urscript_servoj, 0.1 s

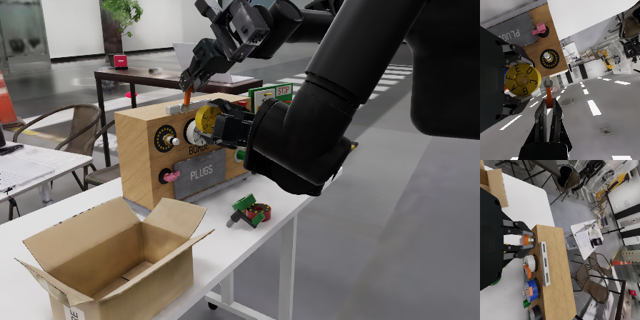R joints -70 -15 84 -99 -112 -5 -81, 520 84 355, 72 8 -69, -8 -98 -20, 22. L joints -24 25 -79 -96 98 -71 8, 479 65 272, 100 -8 5, -8 -31 95, 66. Camera -128 780 500, 55 -76 -33, -81 -58 0
servoj([-1.2227, -0.2574, 1.4690, -1.7261, -1.9482, -0.0788, -1.4205]) # right
rq_move(203) # right
servoj([-0.4111, 0.4421, -1.3862, -1.6686, 1.7039, -1.2321, 0.1355]) # left
rq_move(97) # left

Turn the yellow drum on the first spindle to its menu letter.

servoj([-1.2670, -0.2609, 1.5220, -1.7317, -1.9852, -0.1249, -1.4065]) # right
rq_move(255) # right
servoj([-0.4477, 0.4501, -1.4284, -1.5864, 1.5053, -1.2183, 0.3181]) # left
rq_move(195) # left
